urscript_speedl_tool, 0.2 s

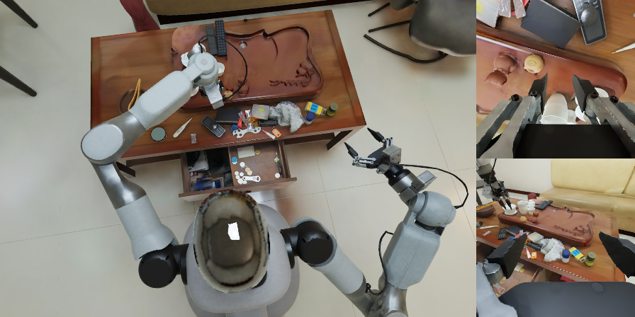R 393 790 285, -50 25 83, 85 -2 52, 92. L -96 954 520, 3 97 24, -92 12 -36, 34. Camera 1398, 0 97 25, 100 0 0

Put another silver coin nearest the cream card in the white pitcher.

speedl(in_tool([0.000, 0.000, 0.000, 0.00, 0.00, 0.00]), a=5) # right
rq_move(0) # right
speedl(in_tool([0.286, -0.026, 0.037, -0.06, 0.22, 0.12]), a=5) # left
rq_move(158) # left
